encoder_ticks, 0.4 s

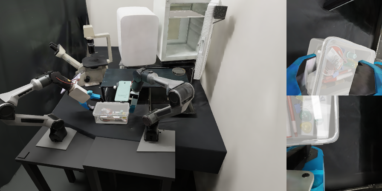R joints 46 49 -35 1 60 89, 138 -149 66, 27 24 -93, 96 -3 27, 9. L joints -31 48 -41 -19 56 90, 147 62 88, 34 -58 -74, 22 -72 66, 61. Camera -714 -240 786, 81 2 -58, 3 -100 1
2567,2607,1653,2059,2725,3066,9,1694,2596,1587,1829,2682,3069,61

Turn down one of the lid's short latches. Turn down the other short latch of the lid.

2505,2566,1593,2075,2818,3006,9,1806,2590,1492,1788,2813,3150,60
